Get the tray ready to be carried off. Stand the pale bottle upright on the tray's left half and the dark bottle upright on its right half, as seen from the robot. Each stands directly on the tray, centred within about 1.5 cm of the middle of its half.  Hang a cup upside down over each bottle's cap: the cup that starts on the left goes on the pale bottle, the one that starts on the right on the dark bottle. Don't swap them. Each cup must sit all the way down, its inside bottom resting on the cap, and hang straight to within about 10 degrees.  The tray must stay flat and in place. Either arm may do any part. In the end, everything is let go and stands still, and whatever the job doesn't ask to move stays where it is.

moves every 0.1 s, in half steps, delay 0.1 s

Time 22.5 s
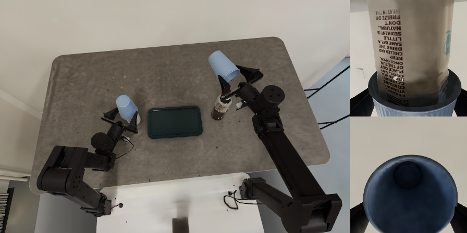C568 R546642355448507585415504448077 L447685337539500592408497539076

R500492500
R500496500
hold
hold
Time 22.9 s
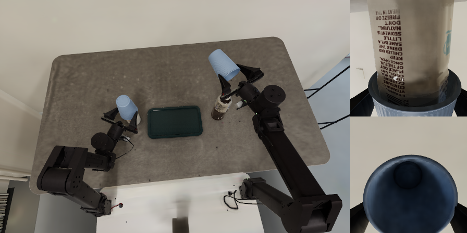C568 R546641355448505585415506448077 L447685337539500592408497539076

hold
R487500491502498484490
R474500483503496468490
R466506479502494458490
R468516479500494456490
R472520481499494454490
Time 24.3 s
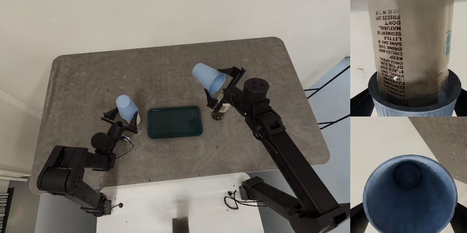C568 R530643345447538576452561437077 L447685337539500592408497539076

R481528486502480456490
R483528486502480458490
R485530486502478458490
R485530486502478458490
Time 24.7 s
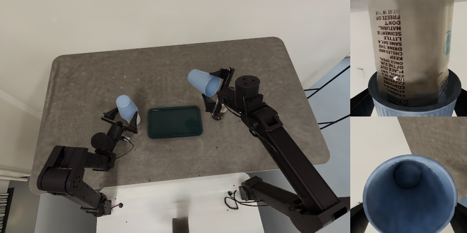C568 R526646342448549570478572434077 L447685337539500592408497539076

R487530487502476458490
R487532487502474458490
R489532487502474460490
R489532487502474460490
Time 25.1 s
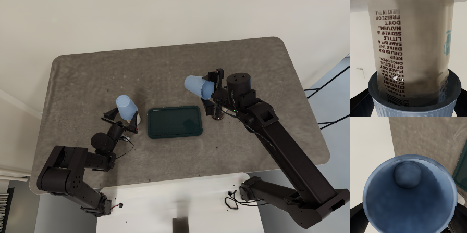C568 R522650340451560563509575435077 L447685337539500592408497539076

R491532487502472460490
R491532489502472462490
R493534489502470462490
R493534489502470462490
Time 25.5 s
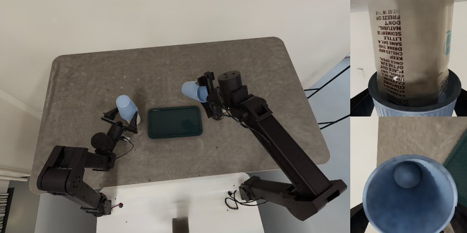C568 R519653339454568556533572440077 L447685337539500592408497539076

R493532489502468462490
R495532489502468464490
R497534490502468464490
R497536490501466466490
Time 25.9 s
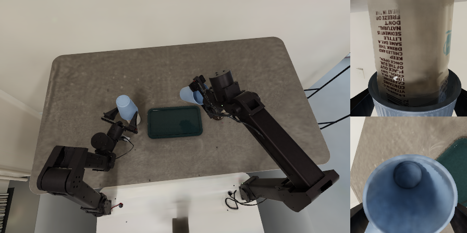C568 R517658337458576549559564450077 L447685337539500592408497539076

R497534490499466466490
R497534490499466466490
R499534490499464466490
R499536490499464468490
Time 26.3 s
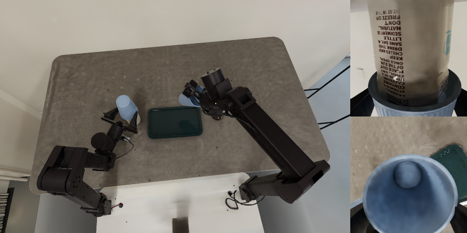C568 R515663336463583541579552466077 L447685337539500592408497539076

R501536492499464468490
R501534492499462470490
R501534492499462470490
R503534490497462470490
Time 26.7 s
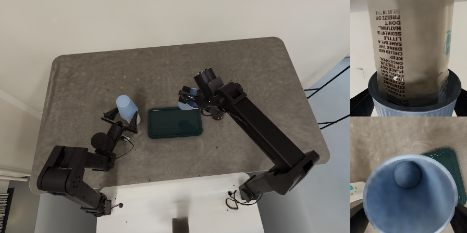C568 R513668335469589533592537486077 L447685337539500592408497539076

R503534490497462470490
R503536492497460472490
R503536492497460472490
R505534492495460473490
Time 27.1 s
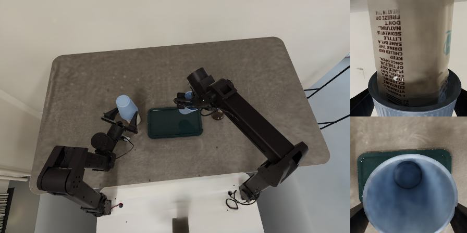C568 R512673334476593526597523509077 L447685337539500592408497539076

R505534490495460473490
R505536490495460473490
R505536490495458473490
R505534492492458475490
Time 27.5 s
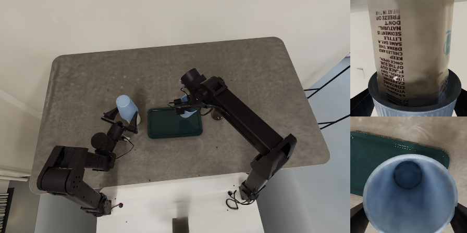C568 R511678333483597519594510532077 L447685337539500592408497539076

R507534493492460475490
R507536491494470481490
R507534491493480485490
R507532493495488489490
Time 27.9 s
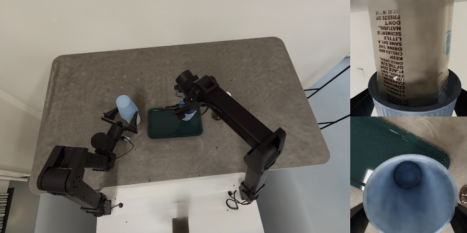C568 R511683333490598514586501552077 L447685337539500592408497539076

R507530493495490491490
R505526494497492494490
R505526494495494493490
R505528492495494491490
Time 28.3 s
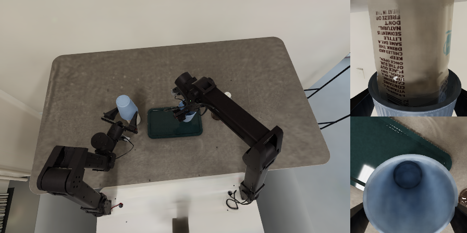C568 R511687332492599513582499557077 L447685337539500592408497539076

R505528492495494491490
R505520492497496494490
R507514493496498496490
R507510493496498496490
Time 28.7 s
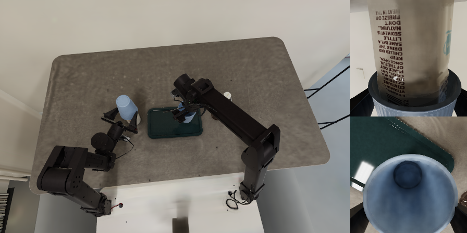C568 R511689332493599512581498559077 L447685337539500592408497539076

R507508493
R507508493
R507508493
R507508495
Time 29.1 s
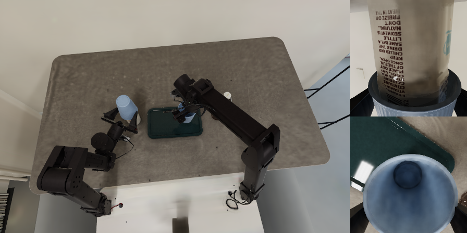C568 R511690332494599512580498559077 L447685337539500592408497539076

R504506496
R502504498
R502504498
hold
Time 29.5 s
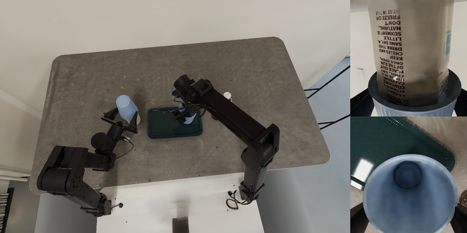C568 R512690332495599511580498560077 L447685337539500592408497539076

hold
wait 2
R500510500
R500522500
R498524502
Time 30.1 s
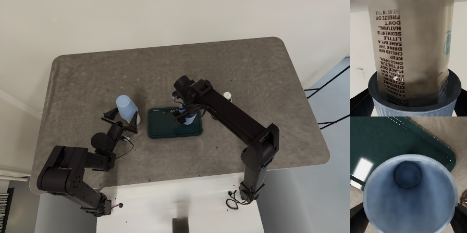C568 R512693331495599510580498560077 L447685337539500592408497539076

R498518504
R498512504
R498510504
R498506504
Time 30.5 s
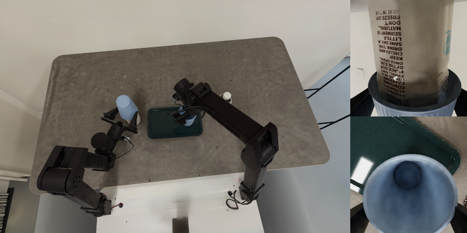C568 R512695331495599510580498560077 L447685337539500592408497539076

R498504502
R498502502500500500514
R500500502500500500511
R500500502500500500509
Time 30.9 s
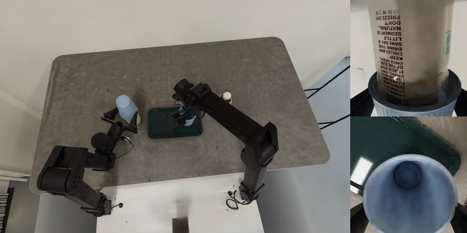C568 R512696331495599510580498560085 L447685337539500592408497539076

hold
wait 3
R502498496513500509500
R507498491526500519500
R507492491534500525500
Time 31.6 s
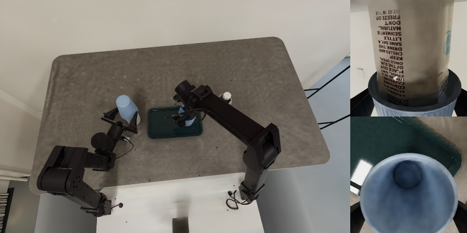C568 R514697329491598516580497559086 L447685337539500592408497539076

R500490498537500530500
R498490498537498528500
R496488498537498528500
R496488498539498528500
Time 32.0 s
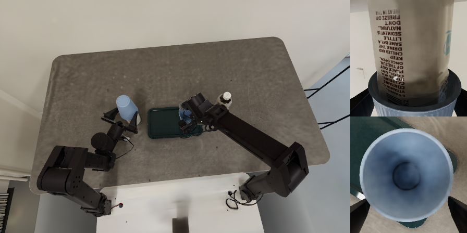C568 R516696327478591534581498559086 L447685337539500592408497539076

R498486500539498528500
R498484500539498530500
R496482500539498530500
R496482500537498530500
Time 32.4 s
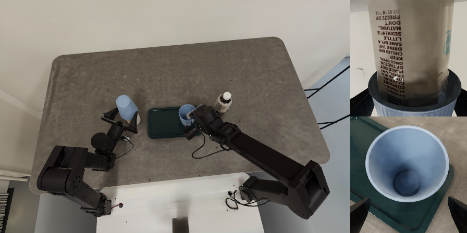C568 R517696325464577553580497559086 L447685337539500592408497539076

R496480502537498530500
R496480502539498530500
R496478500539500530500
R496476502539500530500
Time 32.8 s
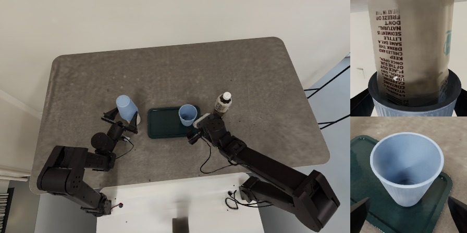C568 R518696324453557567581498559086 L447685337539500592408497539076

R496472502541498530500
R496472502541498530500
R496470502541498530500
R498470502530498523500
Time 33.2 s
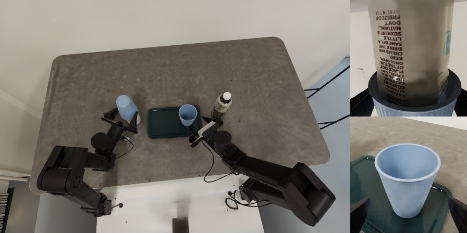C568 R518696323445534577581497559086 L447685337539500592408497539076

R498470502517498514500
R496478500507498507500
R498492496
R498494496
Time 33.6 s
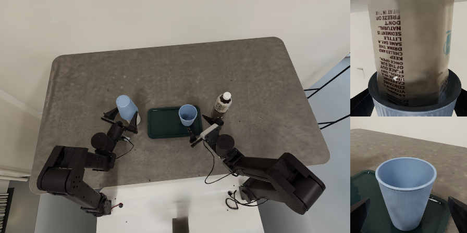C568 R518693324444523579581498558086 L447685337539500592408497539076

R498494496
R498496496
R498498496
hold
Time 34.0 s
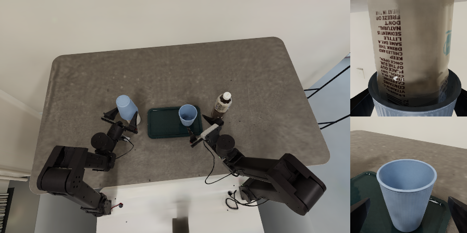C568 R518692324443522579581498559086 L447685337539500592408497539076

hold
hold
hold
R496502504508500503500
R491506507516500506500
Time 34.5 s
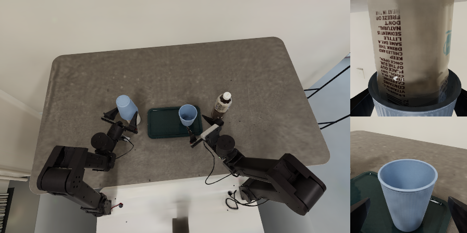C568 R518692324443522579581498559086 L447685337539500592408497539076

R491502509523500508500
R491494511527500511500
R486490523521502510500
R481490532513502507500
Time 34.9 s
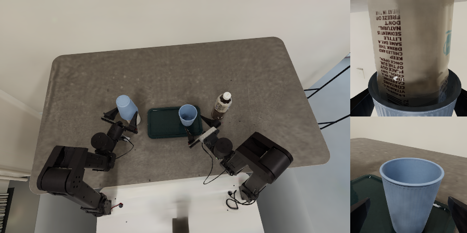C568 R515695325441511580580494560086 L447685337539500592408497539076

R481496534508502503500
R485504527
R488506521504502500500
R492508517
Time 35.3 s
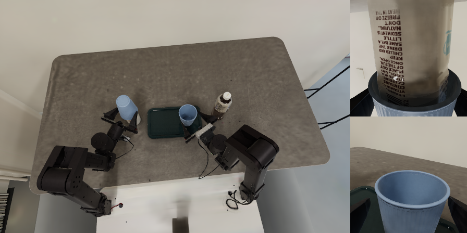C568 R512694330441505581580493559086 L447685337539500592408497539076

R494508516
R494504516
R495506514
R495506512502500498500
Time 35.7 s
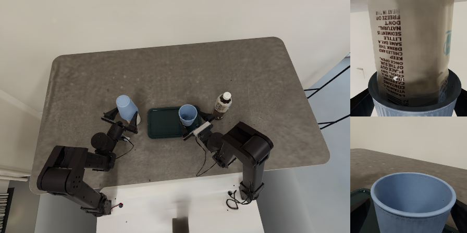C568 R510694333441503581581493559086 L447685337539500592408497539076

R497508512
R499506508500500500460
R500502504500502500460
R500502502500502500460
